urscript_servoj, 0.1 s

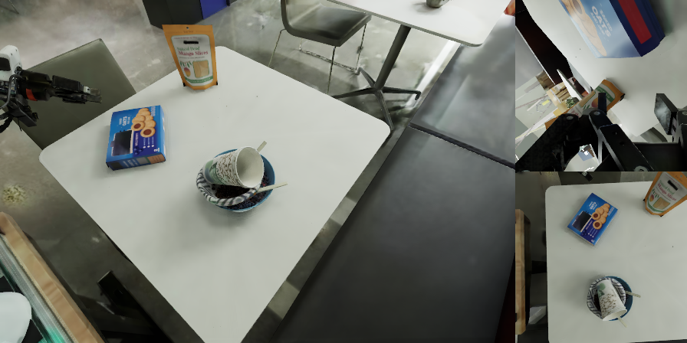R joints 38 39 23 -112 -83 97 92, 466 355 86, 73 -55 -42, 4 64 -77, 51. Camera 303 -394 568, 43 36 -83, 63 -77 -1
servoj([0.6707, 0.6871, 0.4003, -1.9603, -1.4467, 1.6881, 1.6054])
rq_move(108)

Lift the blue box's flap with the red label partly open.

servoj([0.6728, 0.6720, 0.4347, -2.0293, -1.4107, 1.6987, 1.4459])
rq_move(111)
